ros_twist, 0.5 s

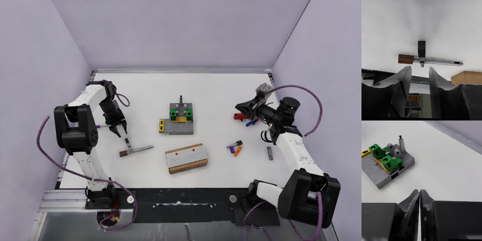R 346 -248 210, 69 70 -18, 71 -71 0, 0. L 293 287 64, -22 -13 -97, 47 -88 1, 30. Camera -109 13 853, 51 -1 -86, -1 -100 1

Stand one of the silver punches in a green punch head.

right_twist: {linear: {x: 0.000, y: -0.001, z: -0.002}, angular: {x: 0.00, y: 0.01, z: 0.00}}
right_gripper: {position: 0.000}
left_twist: {linear: {x: -0.016, y: -0.018, z: -0.037}, angular: {x: 0.00, y: 0.05, z: 0.05}}
left_gripper: {position: 0.030}
